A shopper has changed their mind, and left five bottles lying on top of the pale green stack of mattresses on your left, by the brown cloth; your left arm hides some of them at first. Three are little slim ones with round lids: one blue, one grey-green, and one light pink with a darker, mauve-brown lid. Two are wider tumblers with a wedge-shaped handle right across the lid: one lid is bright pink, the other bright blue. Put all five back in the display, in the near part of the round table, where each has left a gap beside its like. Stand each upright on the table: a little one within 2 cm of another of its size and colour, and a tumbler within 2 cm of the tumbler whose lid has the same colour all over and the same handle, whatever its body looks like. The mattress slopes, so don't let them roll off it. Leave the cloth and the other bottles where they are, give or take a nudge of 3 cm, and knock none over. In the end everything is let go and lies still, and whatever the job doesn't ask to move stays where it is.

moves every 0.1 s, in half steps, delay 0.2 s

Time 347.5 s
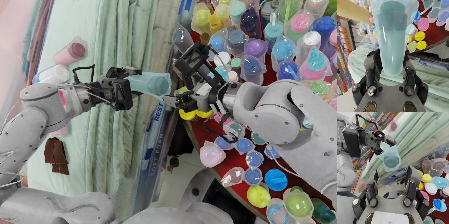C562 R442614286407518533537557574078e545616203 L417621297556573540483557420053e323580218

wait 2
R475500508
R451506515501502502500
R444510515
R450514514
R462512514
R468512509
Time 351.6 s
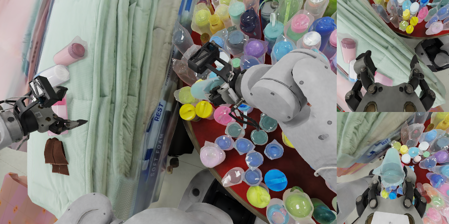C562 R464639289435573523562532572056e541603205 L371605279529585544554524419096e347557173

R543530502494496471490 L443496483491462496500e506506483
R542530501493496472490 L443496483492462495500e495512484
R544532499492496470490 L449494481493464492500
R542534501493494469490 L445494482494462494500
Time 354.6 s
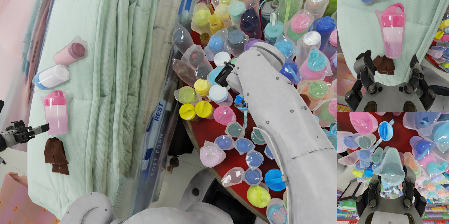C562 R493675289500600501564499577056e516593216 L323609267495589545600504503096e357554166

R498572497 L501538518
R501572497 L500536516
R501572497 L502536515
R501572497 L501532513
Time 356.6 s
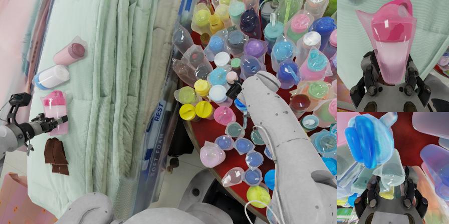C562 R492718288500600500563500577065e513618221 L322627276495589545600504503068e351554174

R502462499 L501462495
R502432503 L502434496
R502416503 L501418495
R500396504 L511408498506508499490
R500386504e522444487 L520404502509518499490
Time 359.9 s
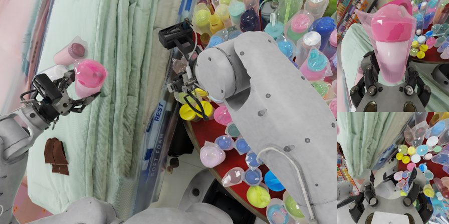C562 R445622293435572523573551545100e522584209 L386607298562544565544549425068e318590184

R444454503498506520500 L557530517530520499490
R448456503497506518500 L553528515525518499490
R455462503498504515500 L544526511520512498490
R464470503500504512500 L536520509515510498490
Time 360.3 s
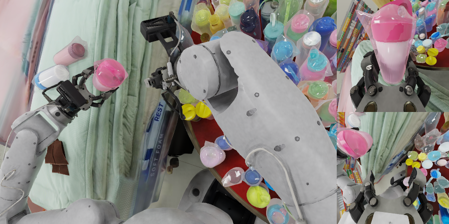C562 R434612294427563526567562540100e520584210 L397613302570532564533564431068e315597191

R478484502500502507500 L523510503509506499490
R481486500 L516506504
R482486501 L517506506504502500490
R481484500 L519510505
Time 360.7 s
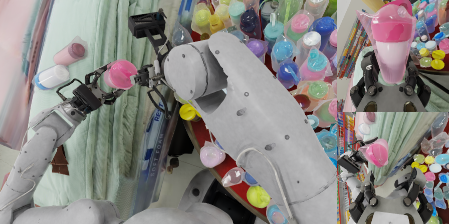C562 R429608295424559527565566539100e517584211 L402616304573527563531569435068e314599196

R484486500499500503500 L516506504
R486488499e494506506 L512504505503502498490
R490490499 L511504503
R490492499 L508504502
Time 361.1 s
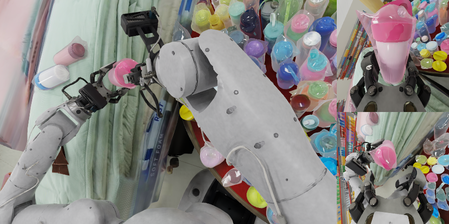C562 R427605295423558527564566539100e515584212 L405618305574526562530570436068e314599199

R491492501 L508502502
R491492501 L510502501
R491492501 L508502502
R495494499 L505500501
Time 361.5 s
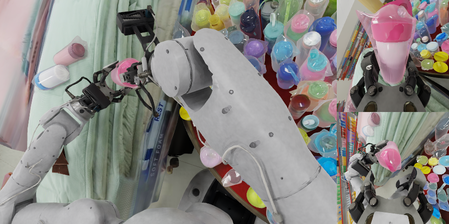C562 R425604296423558527564567539100e513584213 L406619305574525562530570436068e314599200

R496496498
R499498498 L501496502
L500496500
Le502490499
hold
L502496499
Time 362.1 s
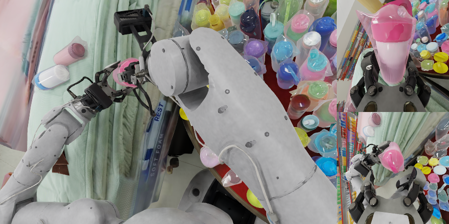C562 R424604296423558527564567539100e512584213 L407620306574525562530570436068e314599201

L502494499
L502494499
L500494500
L500494500
L500494500
L500494500
L500494500
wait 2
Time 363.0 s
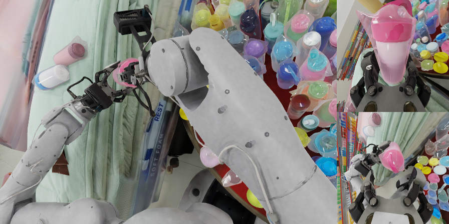C562 R424603295423558527564567539100e512584213 L407619305574525562530570436068e314598201

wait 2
R484512507
R469524514498500501500
R461532516
R465532516
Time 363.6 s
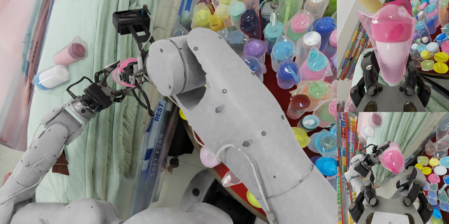C562 R421605296423558527563567539100e510585214 L407619306574525562530570436068e314598201

R471526515
R475524513
R480520510
R484518507
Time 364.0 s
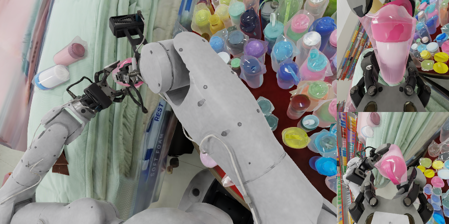C562 R415609299423558526563567538100e505587216 L407619306574525562530570436068e314598201

R492510507500500500460
R499506505500500500460
R502504503500500500460
R498502501500500500471
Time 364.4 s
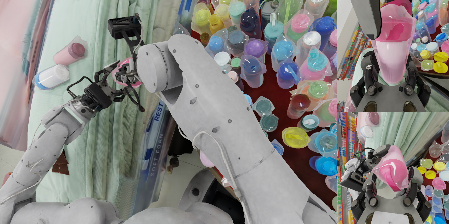C562 R413611300423558526563567538078e502589217 L406619306574525562530571436068e314598201

R498502501500500500471
R498502501500500500471
L502502499501502502524
L502502499501502502524
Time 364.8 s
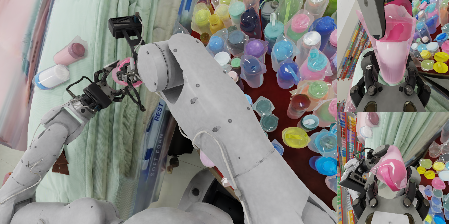C562 R413611300423558526563567538078e502589217 L406619306574525562530571436068e314598201

L502502499500500500519
hold
hold
L498504501
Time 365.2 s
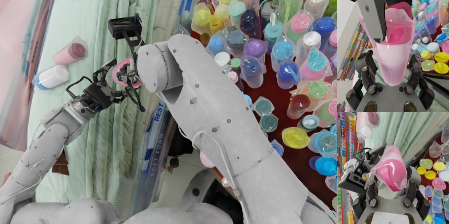C562 R413612300423558526563567538078e502589217 L407619305575524562530571436090e314598200

L498504501
L479498484
L460490468
R507512491 L445482463
R515524482 L442478465
R524538474492502495490 L437472477497496507500
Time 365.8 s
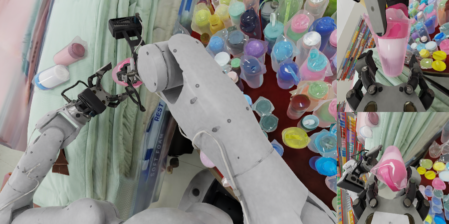C562 R413612299423557527563567539078e504589217 L401617300575525562530571436090e315597192

R529542471489504490490 L435468488493494511500
R528542469485508486490e529500494 L434458499493492516500e517468469
R527540468482510481490e518496494 L434458507491490517500e517460481
R524538467480510482490 L435464508489490521505
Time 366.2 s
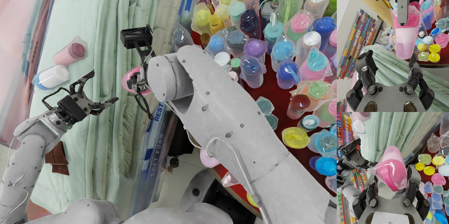C562 R418621294428565525569565531078e510588216 L389611297571532562527569433090e318593183

R523540465482510481490 L433466509489490521505
R526540469482512478490 L431468509491490520505
R526540469482512478490 L429474510490490518500e526446496
R523542468482512478490 L429480510490490518500e530438499
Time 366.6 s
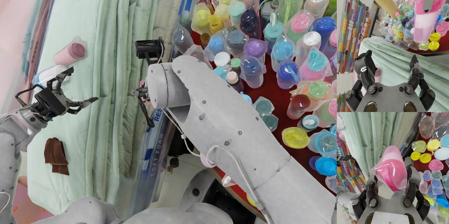C562 R424629288440577521580558516078e511587215 L375605298562547563522567429095e321585181

R523544468482512478490 L426486509486490520500
R521544469484514477490 L425488507486490520500
R521546469484514477490 L425488510489490521500
R519546470484514477490 L426490509489490521500e551424512
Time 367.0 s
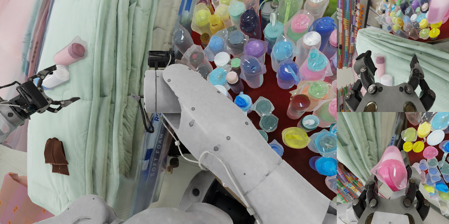C562 R428637283452586516588548502078e510585214 L363602299553558562519564425096e325577181

R522548471486514476490 L425494507488490519500e569406517
R520548472486514476490 L421500508486488523500
R519548473486514476490 L419504509484488521500
R516550476488516477490e460484496 L423502508486490520500
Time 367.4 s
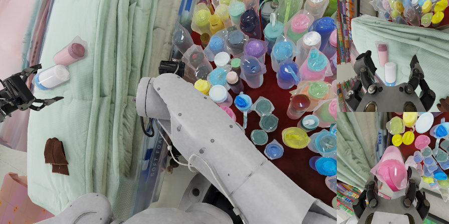C562 R433647277468594511594533488078e506583214 L349599300541568561516560422096e334564184

R517550478488516477490e455484494 L421504508486490520500
R522552482491516473490 L422504507486490520500e545460552
R516552484491516473490 L422506507486490520500e541466553
R508532490494508482490 L449504505489492513500
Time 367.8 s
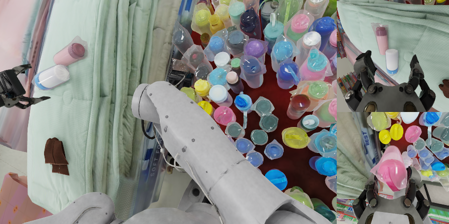C562 R437658272487599504595514473078e498582213 L332599302527579556513554417096e343555192

R509528499499506487490 L459506506492494510500
R507528500498506489490e467498496 L457506507493496509500
R507532496498506489490 L458508508493496509500e528484544
R505520497498504492490 L473506505496496505500e541478541
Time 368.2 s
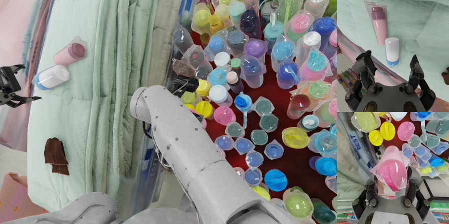C562 R438665271496600501594504467078e490581213 L322600303517584552512551415096e347551200

R506518499 L476512503494496506500
R503518501 L482516506
R502520499e489498497 L486516508e521492527
R501516497e486496497 L489514504e530488531
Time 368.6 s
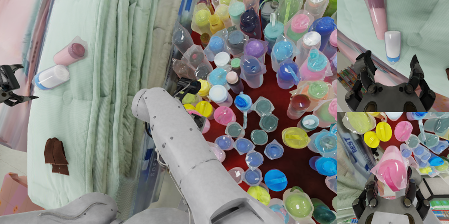C562 R438669271499600500594500465078e486582213 L318602305515585551512549414096e351549206

R507510500 L487512501
R504510500 L489510502
R501510497 L493510504e520494523
R501512497 L493510504499498503500e526494529
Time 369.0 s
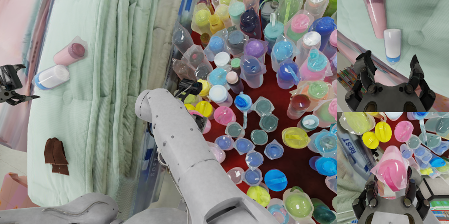C562 R438672271499600500594501465078e485582213 L316604306515585550512549414096e354548210

R501512497 L489510502
R501508497 L494506501
R501502497 L498504501
hold
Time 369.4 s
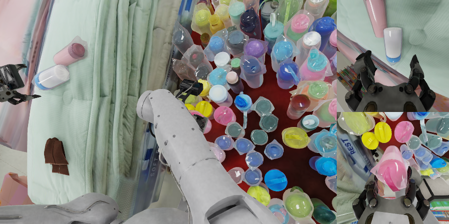C562 R438673271499600500594501465078e485583214 L315605306513585550512549414096e357547213

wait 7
R503528501 L495514508497498502500
R504554502 L494528517493496504500
R502572496 L494536522491496505500
R499572494 L497534523492498507500e524504548
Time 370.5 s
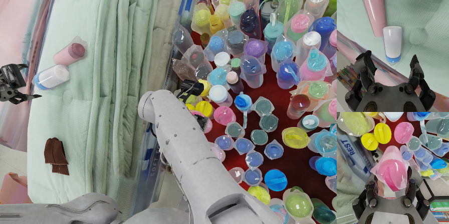C562 R439678271500600501594500465078e486586215 L314608308511587549513547413096e358548216

R496572493 L497536523494498506500e528506551
R496572493 L494536517492496507500
R496570498 L495534515493496504500
R496570498 L499532517
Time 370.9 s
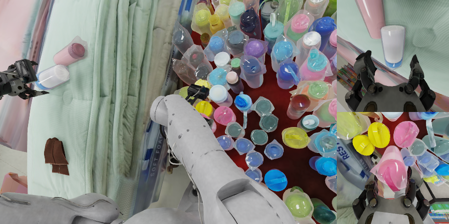C562 R439690271500600500594500465078e487593218 L314614312507589545513544411096e360549223

R496570498 L502530515
R497568495 L502526515e514508527
R498560497 L505522513e516506528
R497554495 L500522507
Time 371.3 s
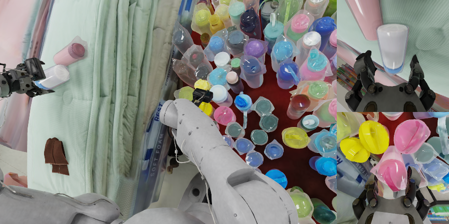C562 R439705271500600500594500465078e488604221 L314621316506589544513543411096e361551228

R496544498 L500518507
R496538498 L502516508
R497528499 L504514507
R497522499 L503510505
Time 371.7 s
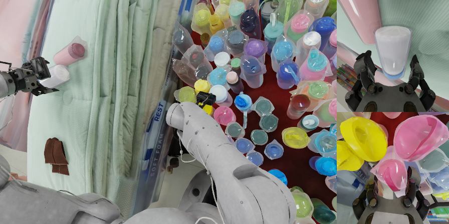C562 R439713270500600500594500465078e488611222 L313624317505590544513543411096e362552231

R498512501500500500514 L502506503498500501460e508502509
R497504499500500500511 L503502501498500501460e510500508
R496500498498502501509 L501500502501500502464
R497502499 L500498500500500500480
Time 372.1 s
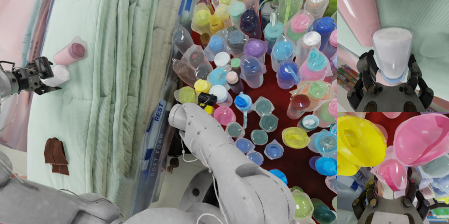C562 R439716270500600500594500465087e488614222 L314626318505590543513542410069e362553233

L500498500500500500480
R496502498 L500498500500500500480
R496494498 L499476498
R496486498 L500456496
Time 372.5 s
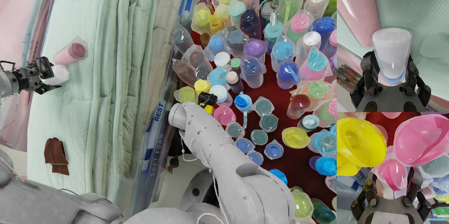C562 R439716271500600499594500465087e488614222 L314626318505590543513542410069e363552233

R499480498 L500430496
R500476500 L499420494
R500482500 L498436497
R499478498 L508438493502508503490e521492499
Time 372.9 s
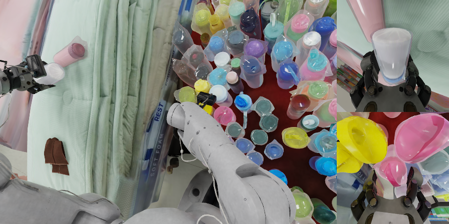C562 R439713270500600499594500465087e488613222 L314618316505591542513541410069e364552232

R498474497 L519432489503516505490e523490496
R498476501e495472496 L514438492502514508490
R500470500e495466496 L525450492504522507490
R503460501 L539454488505532509490
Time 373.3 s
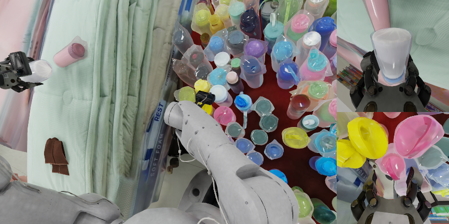C562 R439708270499600499593500464087e489608222 L316604314507590543505542410069e367549230

R501450502 L553462487505536509490
R499444503 L554474489505536509490
R501442502 L557484490506538510490
R501440502 L558488489508538509490e502484452
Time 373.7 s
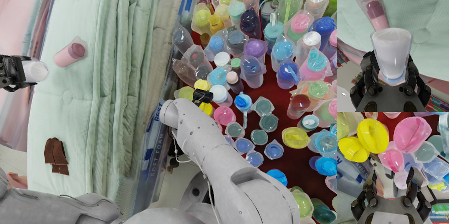C562 R439700270500600499594500465087e489602221 L324599312510590543484544412069e369547225

R503440501501498502500 L559490490508536509490e496484451
R504440502502496503500 L560490492510538508490
R505440504505494509500e517446481 L560490492508538509490
R505442504507492512500e524444478 L558492489508536509490
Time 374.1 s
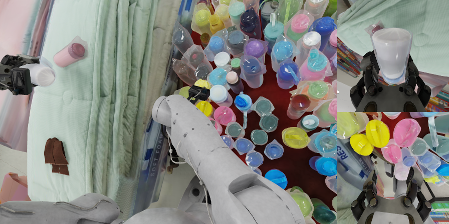C562 R439687270499600499594501466087e491593218 L336597310516588544455546424069e371544217

R512446505508490514505 L558494489510536508490
R511448503506490515505 L557494490511536510490
R511448503506490515505 L556496488511536510490e495494461
R509450504507490516500 L558496489511536510490e492496463
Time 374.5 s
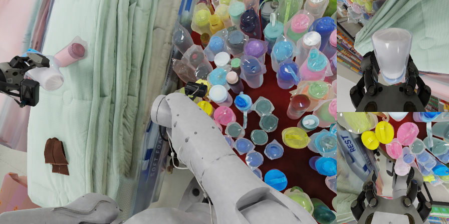C562 R440677270489599503596511473091e496584215 L347597308522587544434546441069e373542211

R510450501507490516500 L559498490512538509490
R513450502509490515500e537468476 L558500489511538510490
R511450503509490515505e537470476 L556504488511536510490
R516452504508492514505 L557504490512536509490
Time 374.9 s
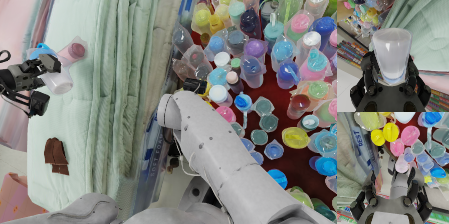C562 R441667271477597507595524481093e505579211 L359598305527586544418544464069e373542205

R515452502508492514505 L557506490513534511490
R515452502509490515500 L554506489515534510490
R515452502509490515500 L556508488515536510490
R518452503509492515500 L554510489513536511490
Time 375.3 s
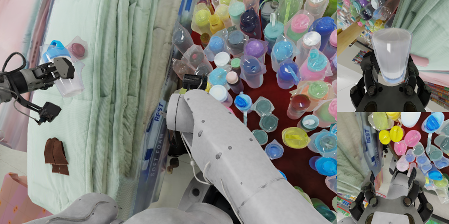C562 R444659272469594511594532489098e511575207 L368600303531584544410541486069e373541201

R518452503509492515500 L555510491515534510490
R518454503509490515500 L554510489515534510490
R519456505510492513500 L553512487515534510490
R519458505510492513500 L554512489515534510490
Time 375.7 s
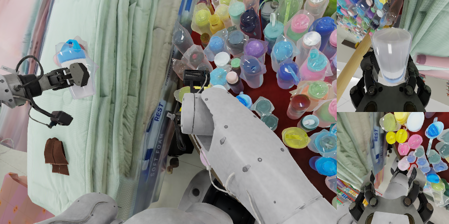C562 R448649272457589514590544499099e520573202 L380603301537582543407533517069e374541197

R518462503510492513500e541508483 L554514489518534510490
R518466503509494511500e540512485 L554514489518534510490
R514468501507494512500 L551516488518534510490
R515468502507494512500 L552516490518534510490
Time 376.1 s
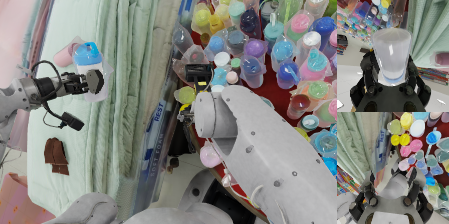C562 R451641273450584518586550507099e527573198 L391606299542580543413523543069e375541194

R518470503507494512500 L552516490518532510490
R520470502509494511500 L552516490520532509490e466506490
R520470502509494511500 L551518488520532509490e451508492
R518470503509494511500 L557516487520534507490
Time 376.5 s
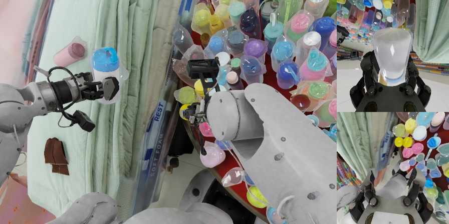C562 R455635274442579520582556514099e533574195 L400611297546578543424509564069e375541193

R518468503509494511500 L557516490520534507490
R518468503509494511500 L554518489521532508490
R519468505509496511500 L552520490521532508490e457510509
R520470507509496511500 L552520490521532508490e454512516
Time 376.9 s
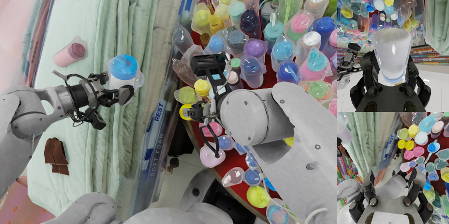C562 R458628274436574522577560522099e537575192 L411615295551574543441495580069e368543193

R518468508509494511500 L556516488520532507490
R518468508509496511500 L554518489523532507490
R518468508511496510500 L552522490524532509490
R518468508511496510500e524520493 L551524488521530508490
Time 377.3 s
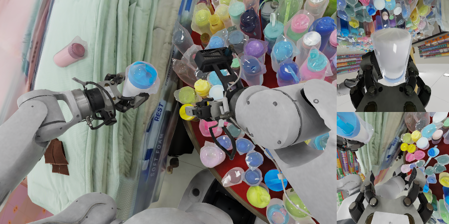C562 R461623275431568524572563528099e541576190 L420619293555572542458481589069e362544196

R518468510509496511500e520522498 L554522489523530507490
R513468511509496511500 L554524489524530509490
R504480514507498508500 L556526488520526507490
R494490513503498505500 L549522489515520505490
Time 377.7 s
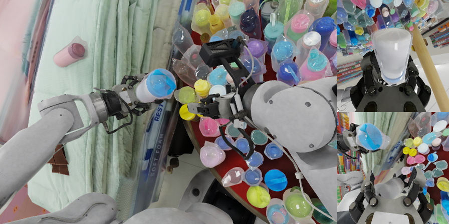C562 R465615277425561527566566535099e544579189 L431625291560568541482461590069e360545202

R491496512502498503500 L541518490511516503490e534490517
R492498507 L525508495508508502490e537488504
R491504505 L517510497504504502490
R489506504 L521508499
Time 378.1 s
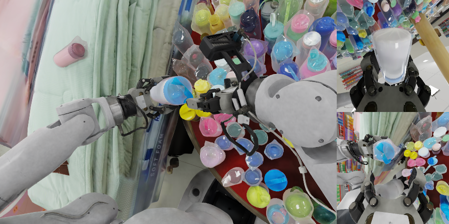C562 R464614279424559527565567538099e544580190 L438629289563567540492454589069e364544206

R489508504501500502500 L522508498503502501490e534492503
R490506503 L520504498e540490497
R491508501 L513504499504502502490
R492506502 L512502500
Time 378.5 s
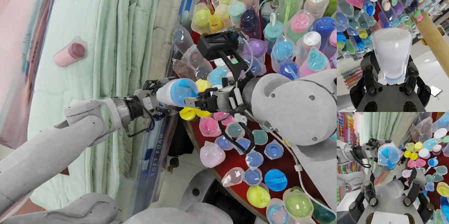C562 R462614280424558528564567538099e543580190 L441631288563567540493454588069e368543207

R494506501 L512502500
R494506501 L512500500504502500490e532494495
R494504501 L512502500e540494493
R494504501 L507502503
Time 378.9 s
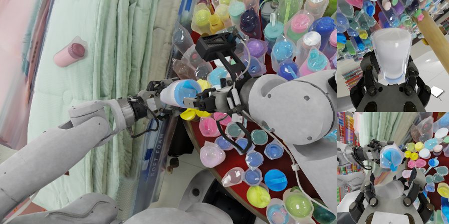C562 R461615280423558528564567538099e543580191 L444632288563566540495453588069e373542207

R496504500 L502500503
R497504502 L502496503
L502496503
L504496502
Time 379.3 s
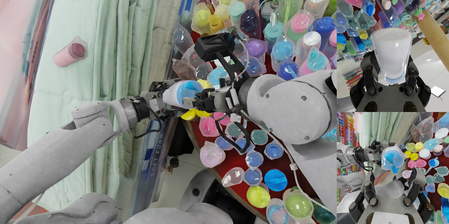C562 R461616280423558527564567538099e543580191 L444633288563567540495452588069e376541206

L504494502
L503496501
L501496502
L501496502
L501496502
L501496502
L501496502
L501496502
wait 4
R481516507499498503500
R462532514500496504500
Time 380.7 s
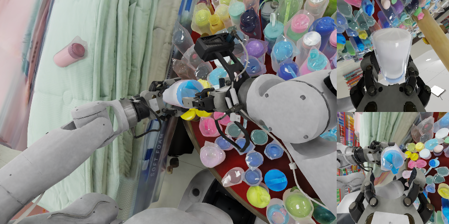C562 R461616280423558527564567538099e542581193 L445632288563566540495451587069e376541206

R453540511
R459536510 Le524498493
R470526508 Le530496492
R476520507 L497504502
